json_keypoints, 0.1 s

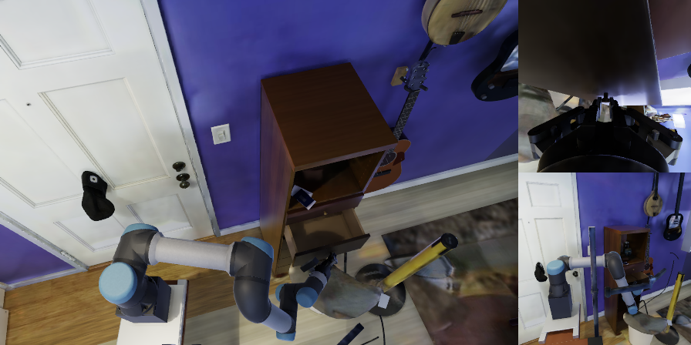R 791 200 -205, 54 71 -46, 52 15 84, 15. Camera 446 -258 1325, 1 51 -86, 100 -1 0
{"arm": {"points": [726.1, 114.8, -149.8, 781.6, 197.1, -219.5, 799.6, 202.2, -190.5]}}

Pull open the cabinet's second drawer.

{"arm": {"points": [732.2, 87.1, -148.8, 791.4, 170.4, -212.5, 802.1, 173.4, -195.4]}}
